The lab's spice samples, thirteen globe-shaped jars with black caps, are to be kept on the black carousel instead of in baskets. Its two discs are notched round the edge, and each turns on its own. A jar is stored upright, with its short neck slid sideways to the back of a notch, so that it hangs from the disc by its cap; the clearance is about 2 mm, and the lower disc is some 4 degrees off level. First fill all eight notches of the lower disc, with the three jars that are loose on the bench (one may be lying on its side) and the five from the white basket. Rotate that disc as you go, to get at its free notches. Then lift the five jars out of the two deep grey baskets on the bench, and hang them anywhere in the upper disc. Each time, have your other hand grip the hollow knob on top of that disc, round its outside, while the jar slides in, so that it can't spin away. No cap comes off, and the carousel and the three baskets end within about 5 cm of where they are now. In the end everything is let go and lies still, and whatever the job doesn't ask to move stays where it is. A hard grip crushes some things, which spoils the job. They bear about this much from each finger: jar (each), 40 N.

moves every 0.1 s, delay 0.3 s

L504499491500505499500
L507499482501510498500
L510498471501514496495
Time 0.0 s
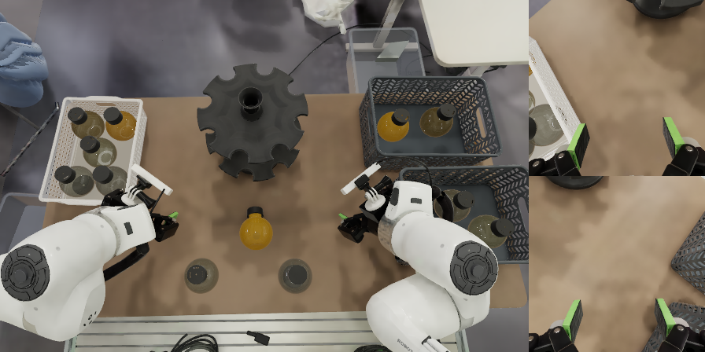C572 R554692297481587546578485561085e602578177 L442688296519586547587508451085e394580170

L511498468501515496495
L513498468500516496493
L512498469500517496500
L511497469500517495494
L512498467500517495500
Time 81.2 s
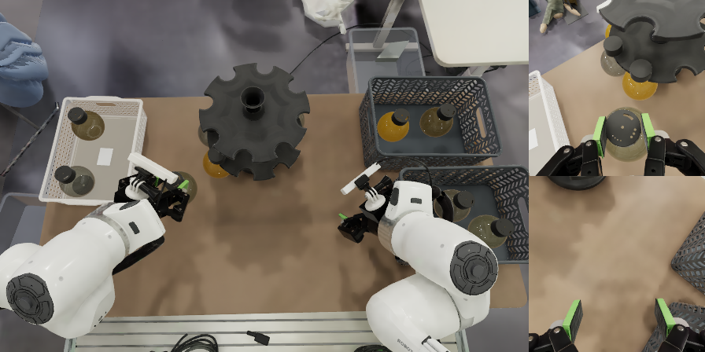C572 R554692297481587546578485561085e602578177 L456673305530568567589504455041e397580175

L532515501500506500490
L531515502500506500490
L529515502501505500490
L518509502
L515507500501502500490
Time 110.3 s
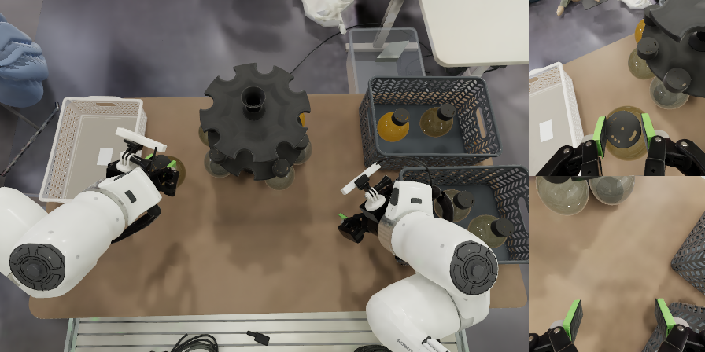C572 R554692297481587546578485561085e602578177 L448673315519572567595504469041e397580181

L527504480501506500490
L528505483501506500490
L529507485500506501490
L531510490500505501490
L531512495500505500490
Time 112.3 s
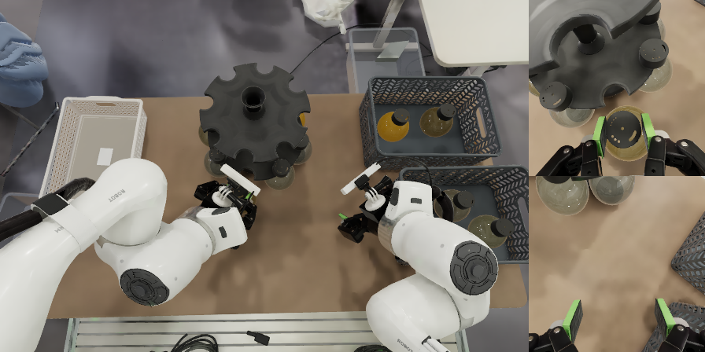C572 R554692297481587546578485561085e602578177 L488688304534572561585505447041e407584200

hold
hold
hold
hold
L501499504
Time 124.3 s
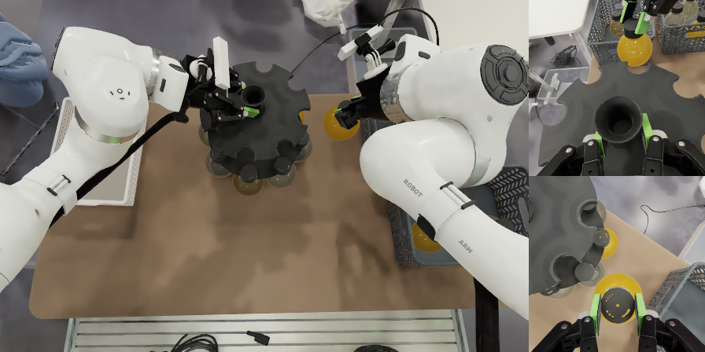C572 R543657339472588538579498562041e595582202 L497656342581558508509502400038e411596223

R494500498500497500490
R494500498
R492500497500497501490
R491500497500497501490
R492500497500497501490
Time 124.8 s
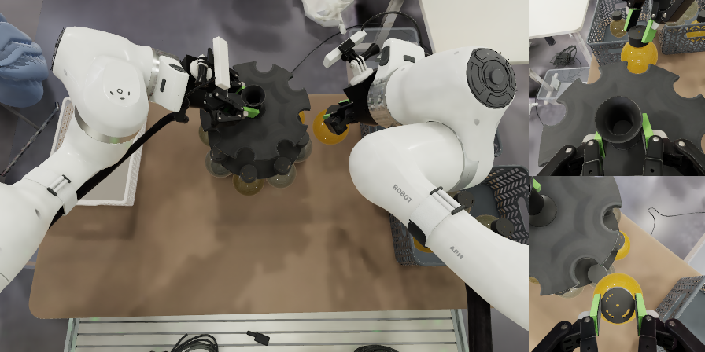C572 R538658337470588537575498566041e595582202 L497656342581558508509502400038e411596223

R494500498
R496500499
hold
hold
hold
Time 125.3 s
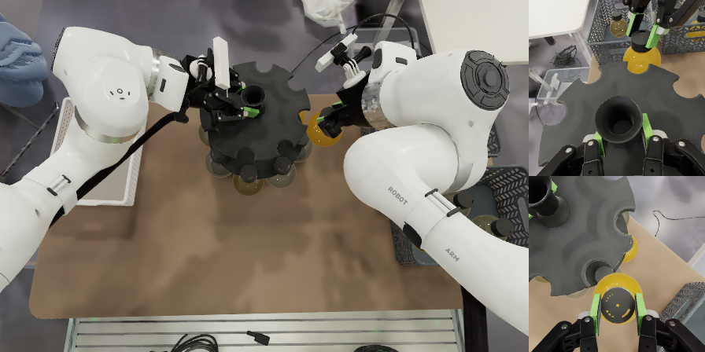C572 R535658336468588536572498569041e594582202 L497656342581558508509502400038e411596223

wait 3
R495500502500499500490
R489500504500498500490
R485500504
R486500503500498500490
R493500501
R494500501
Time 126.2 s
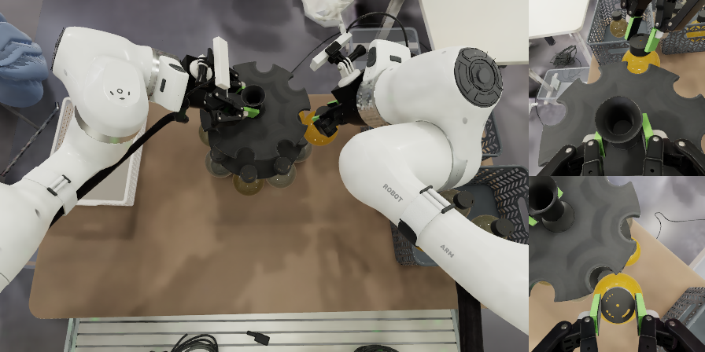C572 R531658337467587535571499570041e594583203 L497656342581558508509502400038e411596223

R493500502500499499490
R492500501
R494501501
R495500501500499500490
R494500501
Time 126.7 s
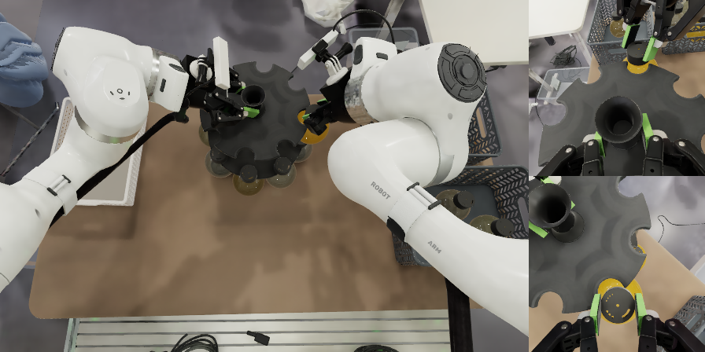C572 R527658337466587534569499572041e592584205 L497656342581558508509502400038e411596223

R493500502
R494500501
R495500501
hold
hold
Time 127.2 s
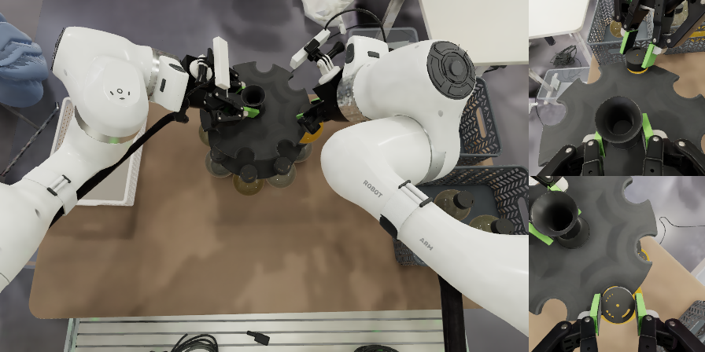C572 R524658338465587534568499573041e592584207 L497656342581558508509502400038e411596223

hold
R500499500500500500523
R500499500500499500523
R500499500500499500523
R501501499499500500514
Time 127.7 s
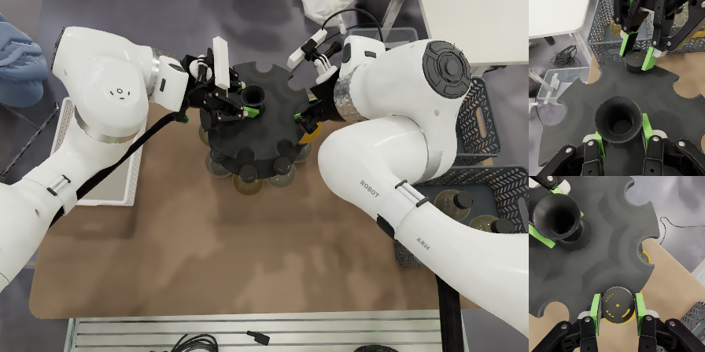C572 R523658338465587534568499573042e591585207 L497656342581558508509502400038e411596223

R508494496500501500506
R515485492
R523481485500503500500
R526483481499504500500
R527495479500506500500
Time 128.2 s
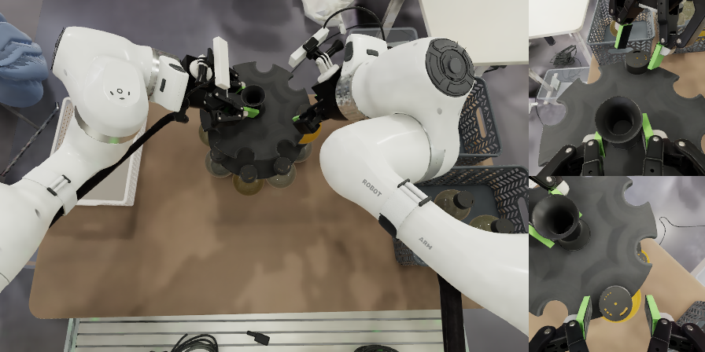C572 R525656338465587534569499573065e592584206 L497656342581558508509502400038e411596223

R527502477500507500500
R526509475500508500500
R526510475500508500500
R526511476500508500500
R527511476500508500500
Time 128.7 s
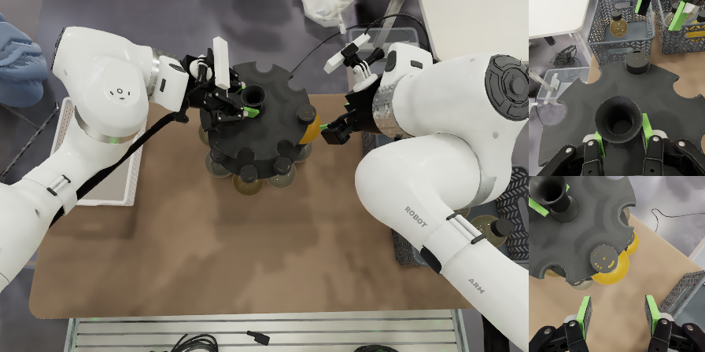C572 R538652329469588537576499566065e596580193 L497656342581558508509502400038e411596223

R526510476500508500500
R526510476500508500500
R526511476501509499500
R527511477501509499500
R526511476500509499500
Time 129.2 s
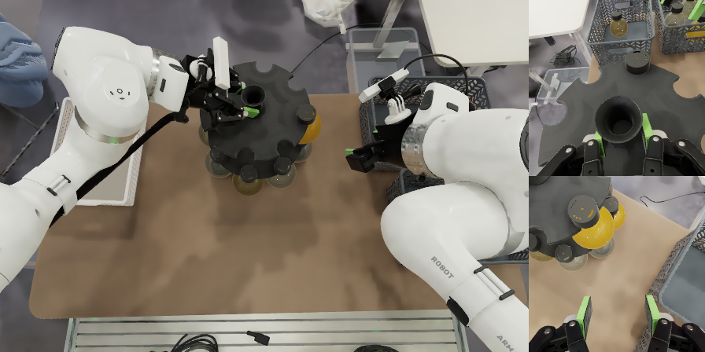C572 R551657317474588540584500554065e599578179 L497656342581558508509502400038e411596223

R526511476500509500500
R526510476500509500500
R526511476500509500500
R526510476500510499500
R526511477501510499500
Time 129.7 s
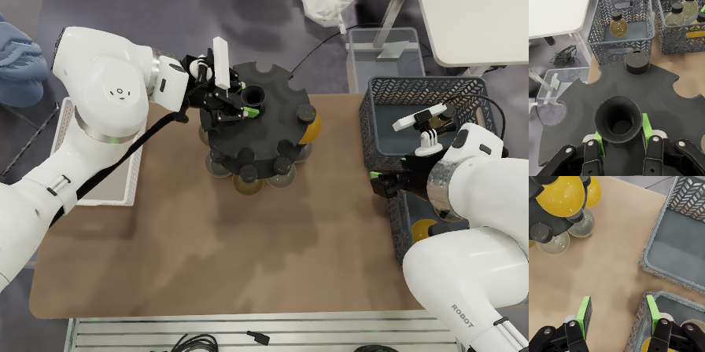C572 R565662305481588544592500539065e601579165 L497656342581558508509502400038e411596223

R526511476501510499500
R526511476500510500500
R526510476500511499500
R526511476500511499500
R526512476500511499500
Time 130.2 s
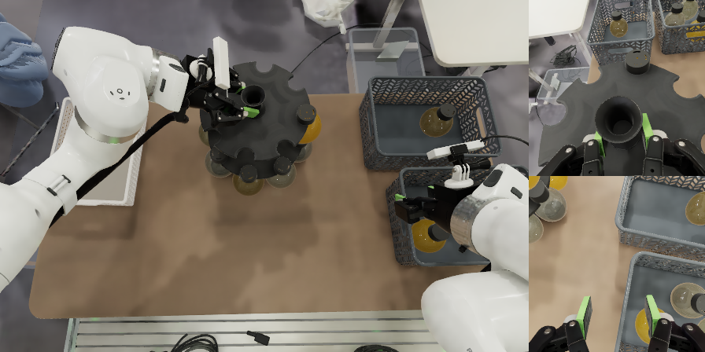C572 R579668294489588546598501521065e600582151 L497656342581558508509502400038e411596223

R524513478500510500500
R515508486500506500500
R512507488500505499500
R512506489500506500500
R515508487500506499500
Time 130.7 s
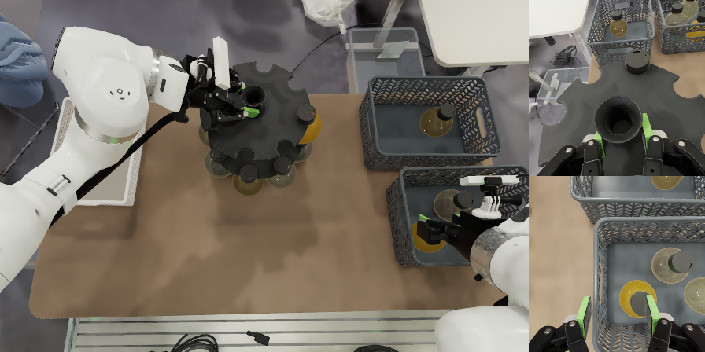C572 R591673283498588547600501503065e597588139 L497656342581558508509502400038e411596223

R511506489500505499500
R505504494
R505503495500502499500
R506503495500502500500
R507504494500503500500
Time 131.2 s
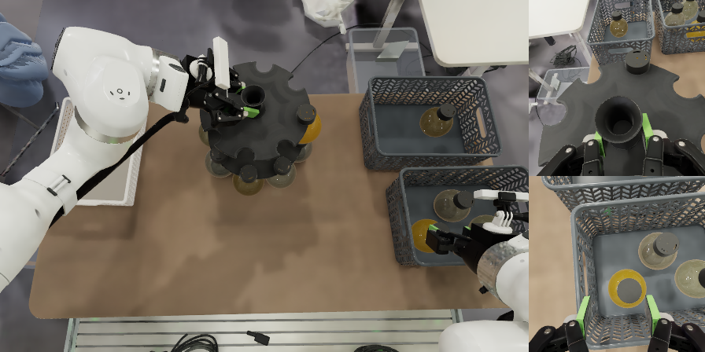C572 R597676278502588547600501494065e594591134 L497656342581558508509502400038e411596223

R506504494500503500500
R505504495
R506504494500502499500
R504502496
R502501498
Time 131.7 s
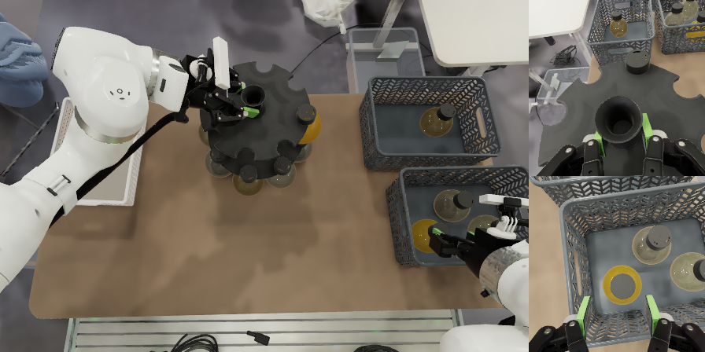C572 R599678276504588547599501490065e593592132 L497656342581558508509502400038e411596223

hold
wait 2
R501509503
R502517507
R503524512
R503525513
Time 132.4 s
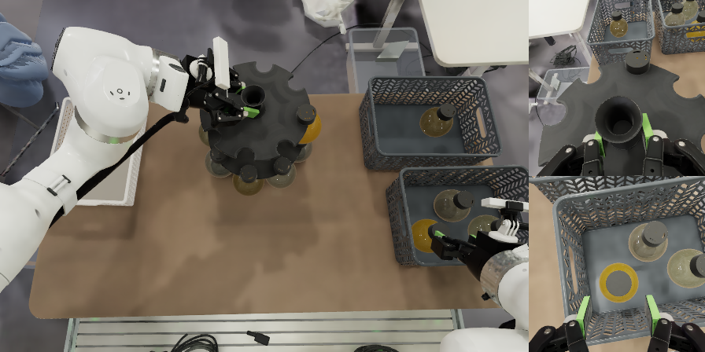C572 R600679275505588547599500488065e592592133 L497656342581558508509502400038e411596223

R502519511
R501514508
R501508505
R501507504
R501504503500501500468
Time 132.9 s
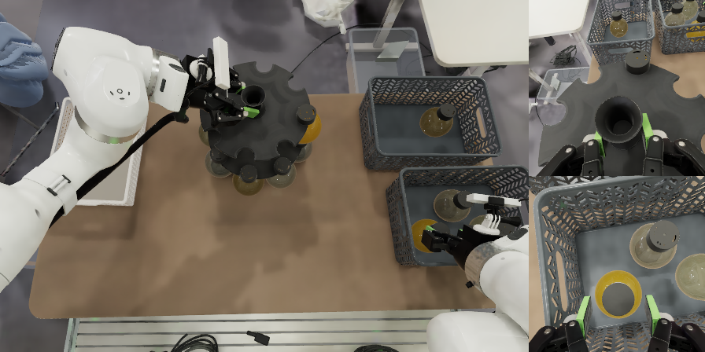C572 R601690280505588547599500488065e593585145 L497656342581558508509502400038e411596223

R500502502500501500468
R500500501500500500471
R500500500500500500480
R501500500500500500489
R501500500500500500492
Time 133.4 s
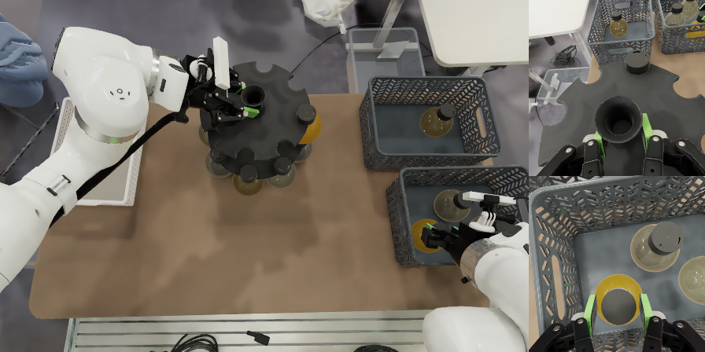C572 R601692282506588547599500487048e593583150 L497656342581558508509502400038e411596223

R501490500500500500492
R500480500500500500492
R500461499
R500451498
R499445499
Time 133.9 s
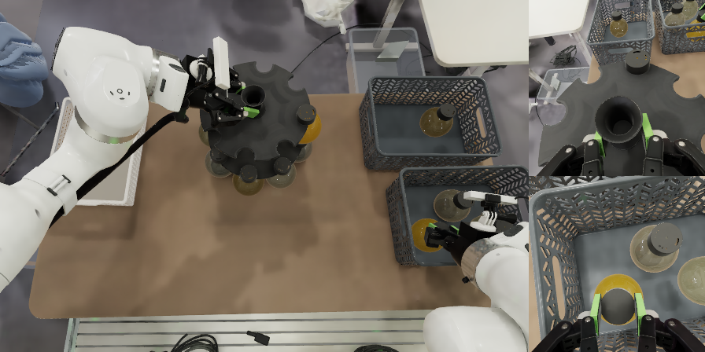C572 R601690282506588547599500487041e593584148 L497656342581558508509502400038e411596223

R497446500499499500490
R489455504499496500490
R482463506500493500490
R474478509500491500490e504497504
R471486510500491500490e504494509
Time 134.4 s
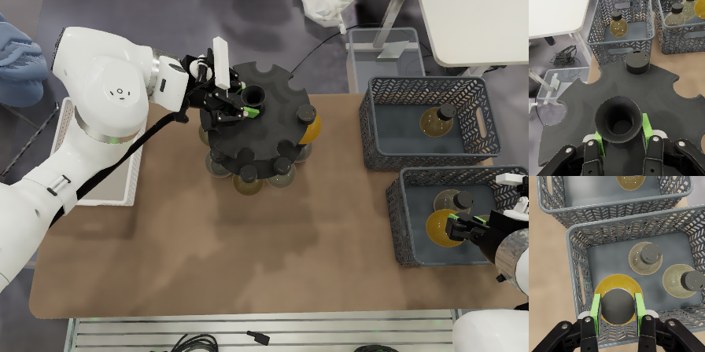C572 R600665282505588547599500489041e592591135 L497656342581558508509502400038e411596223

R469494512500491500490
R467497513500491500490
R467500513500490501490
R467500513500491501490
R468500513500491500490
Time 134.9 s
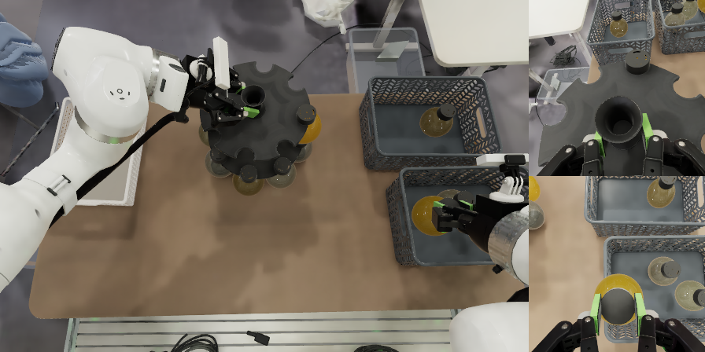C572 R586655287498588548600500504041e594589137 L497656342581558508509502400038e411596223

R467501512500491500490
R467501513500492500490
R468500513501492501490
R467500513501492500490
R467500513500492500490
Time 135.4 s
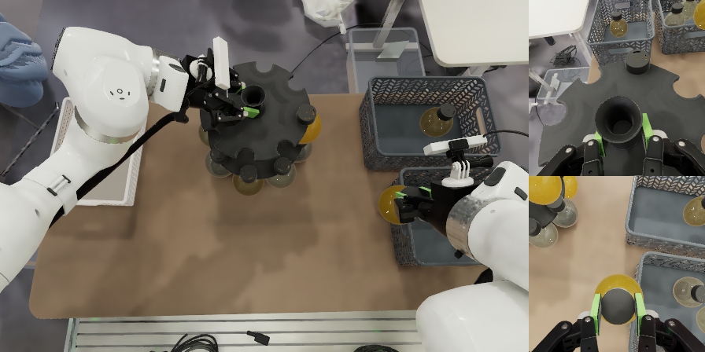C572 R569656293490588546598500521041e597584147 L497656342581558508509502400038e411596223

R467500513500493500490
R468499513500493500490
R468501512500493500490
R467500513500493500490
R468500514501493500490
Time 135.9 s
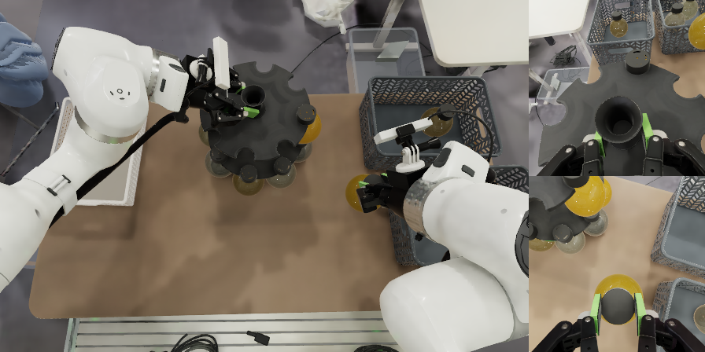C572 R552656299484588545594499534041e597580158 L497656342581558508509502400038e411596223

R468500513501493500490
R468500512500494500490
R470500512500494500490
R481499508500497500490
R484500506500497500490
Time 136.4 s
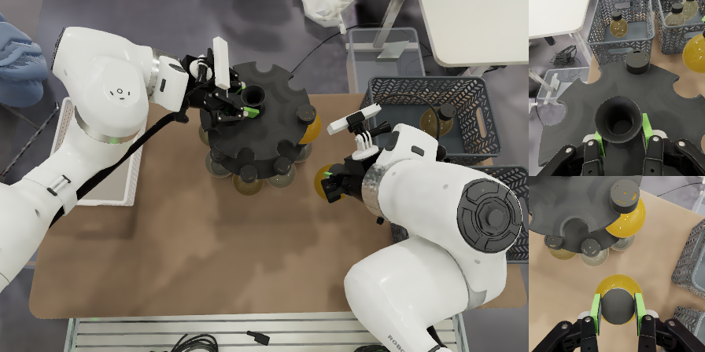C572 R535657304478588543589499546041e595579169 L497656342581558508509502400038e411596223

R484499506501497500490
R482500507500497500490
R487500506500498500490
R492499503
R493499502
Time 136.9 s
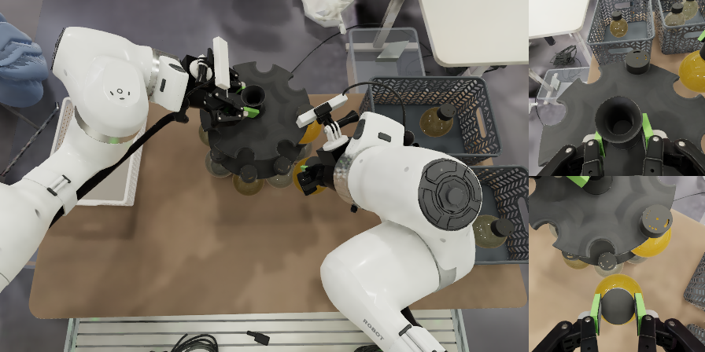C572 R525657308475588542585499552041e594578178 L497656342581558508509502400038e411596223

R493500502500499500490
R492500503
R493500503500498500490
R493499503
R492499503
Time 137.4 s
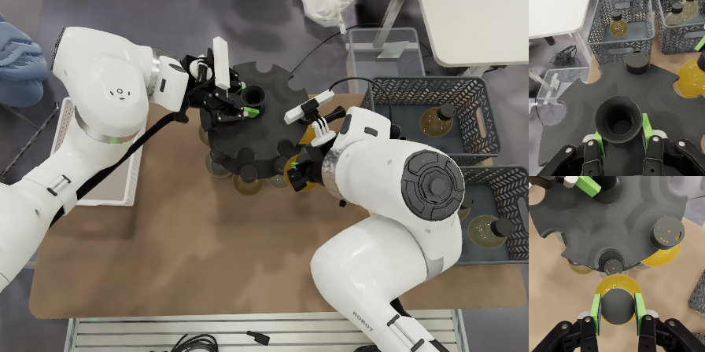C572 R521657310474588541584499554041e593579182 L497656342581558508509502400038e411596223

R495499501
hold
hold
hold
R497500504
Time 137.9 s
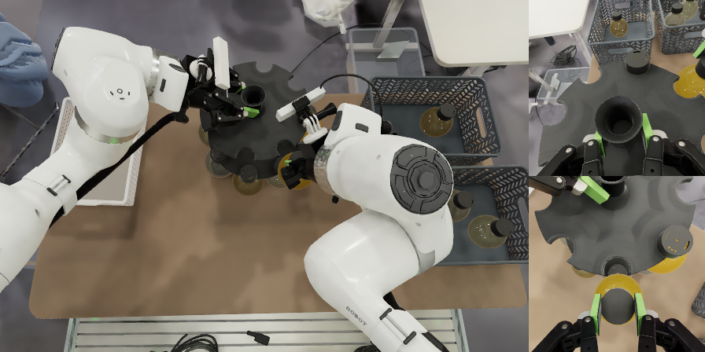C572 R518657311474587541583499555041e593579184 L497656342581558508509502400038e411596223

R494501508501500499490
R492502512
R491502513
R495500508
R495500507
R495500507
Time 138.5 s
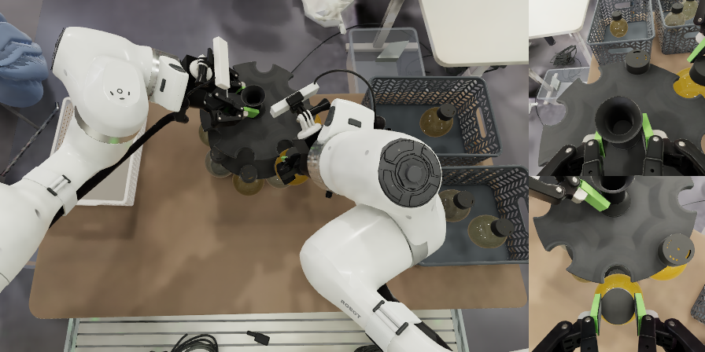C572 R516658314474587541583498555041e592579188 L497656342581558508509502400038e411596223

R494500507
R495500506
R496499505
R496500505
R496501507
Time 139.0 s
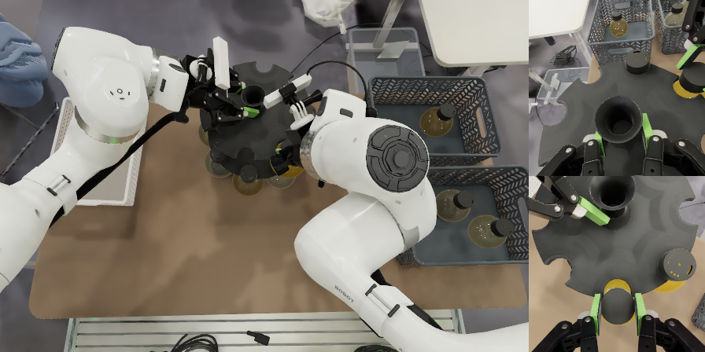C572 R514658318474587541583498555041e592580192 L497656342581558508509502400038e411596223

R495500506
R496499504
R499500502
hold
hold
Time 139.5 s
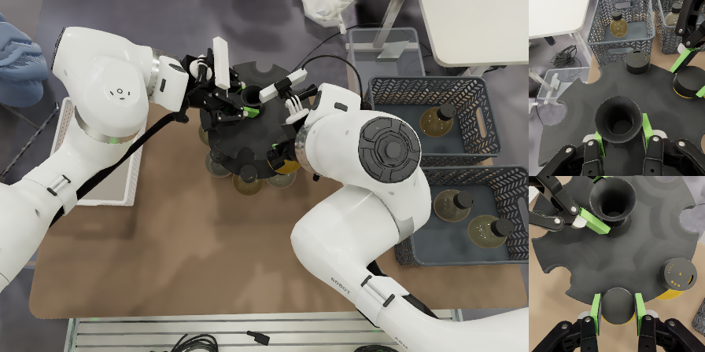C572 R512658320474587541583498555041e591581195 L497656342581558508509502400038e411596223

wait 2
R499500500500499500524
R499500500500499500524
R500500500500500500524
R500500499500500501522
R504493492500500500513
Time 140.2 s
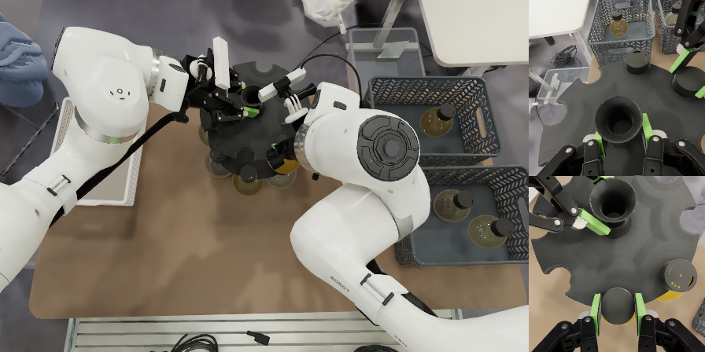C572 R512658320474587541583498556042e591581195 L497656342581558508509502400038e411596223

R508487486
R517481481
R521482482499501500500
R529492493499504501500 L500500500500500500527
R532500502499505500500 L500500500500500500527
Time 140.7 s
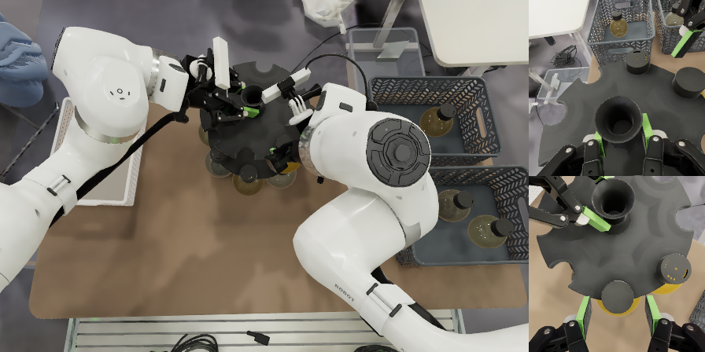C572 R514654317474587542583498556065e592580191 L497656342581558508509502400038e411596223

R533508509500506500500 L500500500500500500526
R531508511500506500500 L501500500500500500518
R530507510500506500500 L501500500500494500509
R531507510500506500500 L501500500500488500500
R531508511500506500500 L501500497501482499500
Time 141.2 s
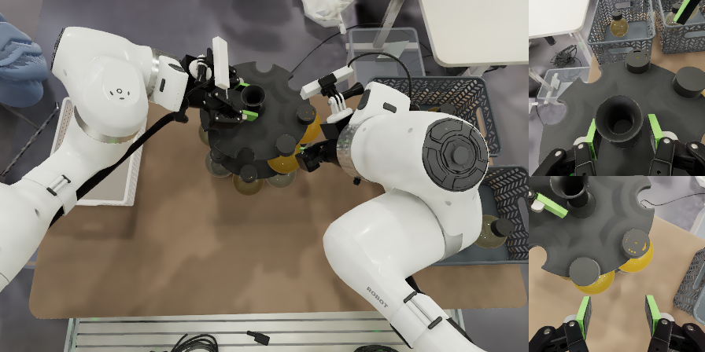C572 R529652317478588543587499549065e593579184 L497656342581558509509502400059e411596223

R531509510500506500500 L500500495500481499500
R531508512500506500500 L498501497500480500500
R531508512500506500500 L499500498500480500500
R530508512500506500500 L500500498500480500500
R531508511500506500500 L500501497500481499500
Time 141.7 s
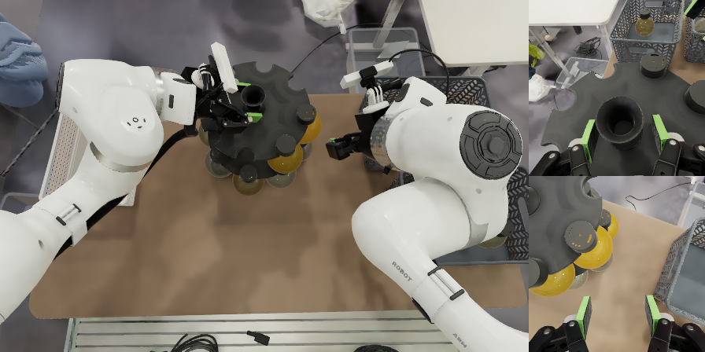C572 R545656323482588544592499539065e595579185 L497656343577557529534501406064e412591215

R530508511500507500500 L498500499500481499500
R531508512500507500500 L498500498500480500500
R530509512500506500500 L499500497500483500500
R530509512500506500500 L499500498500486500500
R530508512500506500500 L496501500500493500500
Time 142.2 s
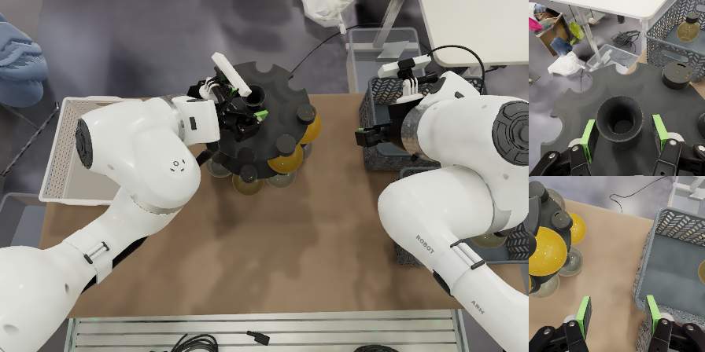C572 R561661330487588546596500527065e596579188 L497656343563556554565501424064e414589209

R530507512500506500500 L498501500
R531507512500506500500
R531508512500506500500
R530508512500505500500
R530508512500505500500
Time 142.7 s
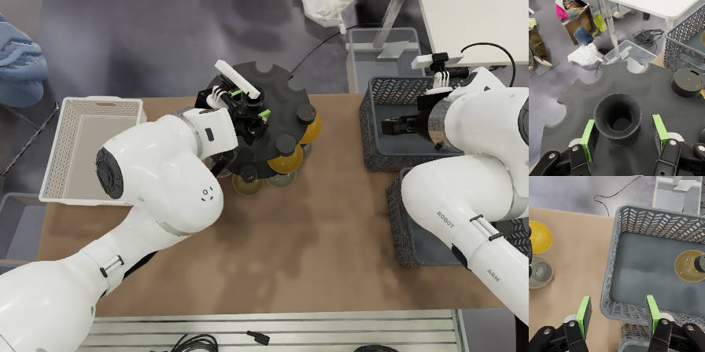C572 R577665336492588547599500517065e598579193 L497656342553556564576501435064e417589207

R530508512500506500500
R531508512500506500500
R530508513500505499500
R531509513500505500500
R530510512500506500500
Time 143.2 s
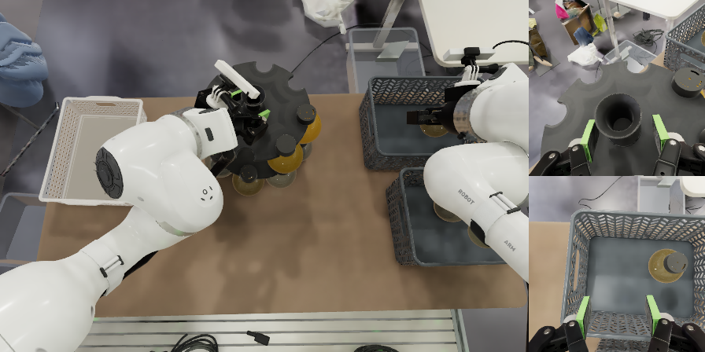C572 R593669342497588547600501506065e601581199 L496656342553556564576501435064e417589207

R528510511500505500500
R516506507
R513505506500502500500
R514506505500503500500
R517507506
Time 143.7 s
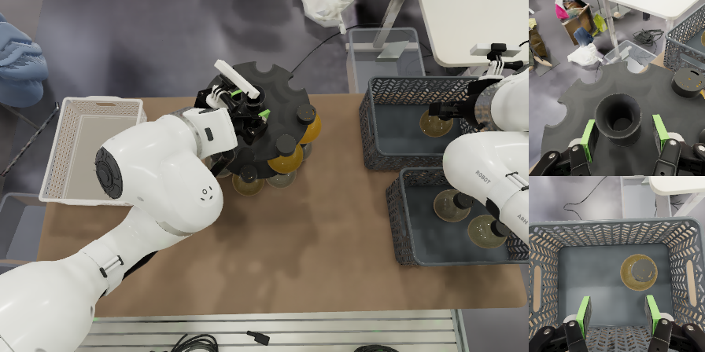C572 R608674348501588547600501497065e604583206 L496656342553556564576501435064e417589207

R512506506500502499500
R506502503
R505502502
R506503502
R507504503500501500500
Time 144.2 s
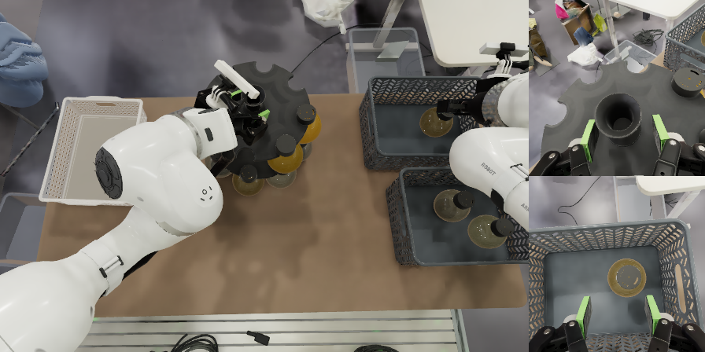C572 R614677351503588547600500493065e606584209 L496656342553556564576501435064e417589207

R507503503
R506503503500501500500
R506503503
R504502502
hold
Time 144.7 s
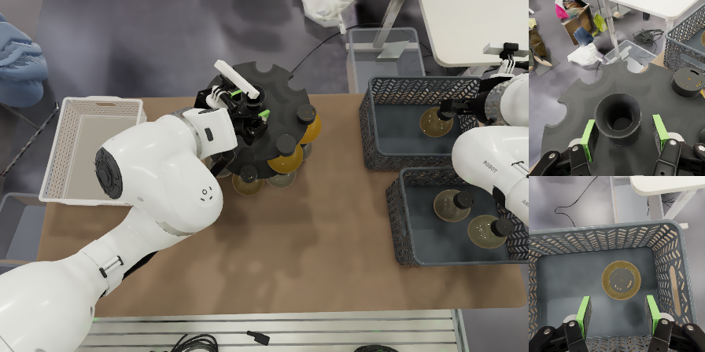C572 R617679352504588547600500492065e607585211 L496656342553556564576501435064e417589207

hold
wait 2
R500508504500501500500 L500502501
R501516508 L501503503
R501524513 L501503503
R502525514 L501501503
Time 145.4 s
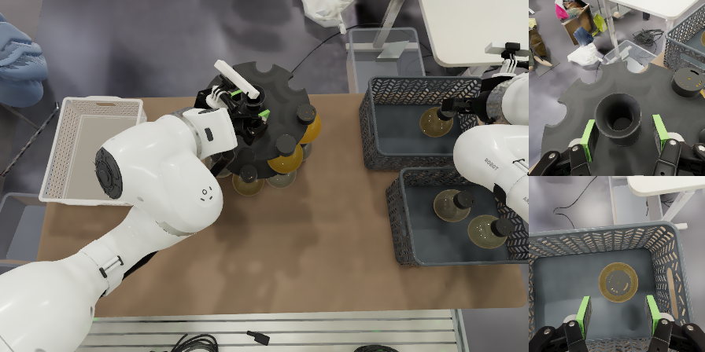C572 R619679353504588547600500491065e607586213 L496656342553556564576501435064e417589207

R501519511
R501514509
R501508506
R501507505
R500504503500501500467 L500500501500500501460
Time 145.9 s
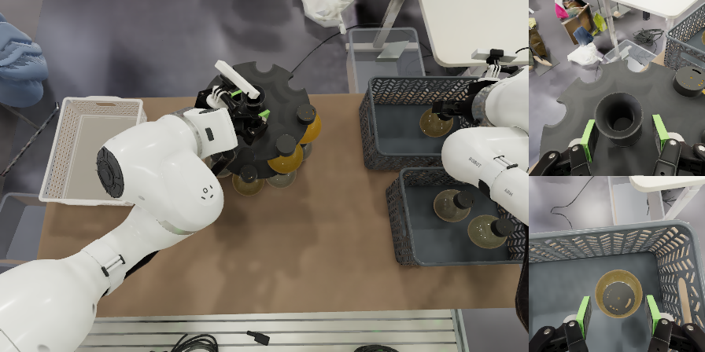C572 R619690357504588547600500491065e609590220 L496657342553556563576501435064e417589208

R500502502500501500467 L500500500500500501460
R500500501500500500470 L500500500500499500461
R500500500500500500480 L500501499500500500470
R500501500500500500488 L500500500500500500479
R500501500500500500491 L498500501500500500484
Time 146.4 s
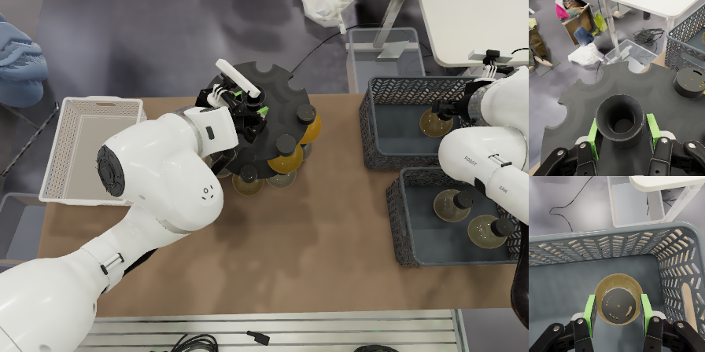C572 R619692359504588547600500490048e609591222 L496657343553556564576501435047e417589208

R500490500500500500491 L499500501500500500484
R500480500500500500491 L499500500500500500484
R500467499 L499500500500503500490
R499464499 L499500500500505501490
R500466499 L499500500500507500490
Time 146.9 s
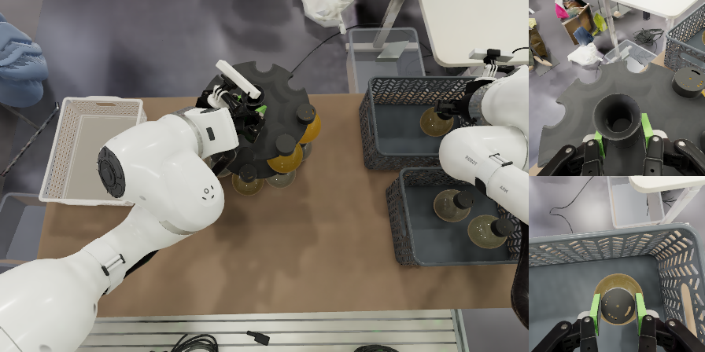C572 R619690359504588547600500490041e609591221 L497657342553556564576501435038e417589208

R498467499 L500500500500507500490
R497466499 L500500500500508500490
R496463499500498501490 L500500500500508500490
R498478499 L501500500500505500490
R491481497500497501490 L501500500500507500490
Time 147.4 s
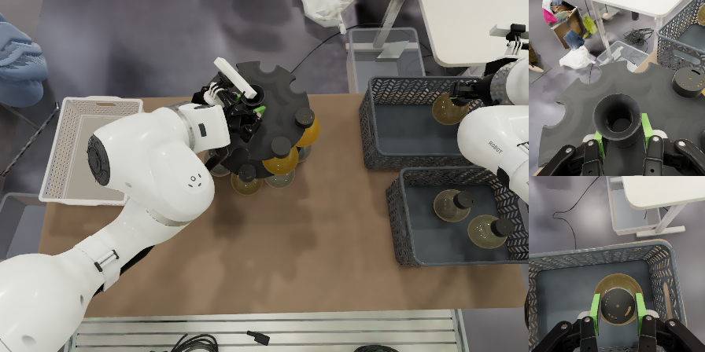C572 R619673359505588547600500490041e608587215 L496657343559556558569502428038e415589208

R482479496500495500490 L501500499500511500490
R482476496500496500490 L501500500500511500490
R481483493499495500490 L501500500500511500490
R476491494500492500490 L502500500501513500490
R466492492500490500490 L501500500500517500490
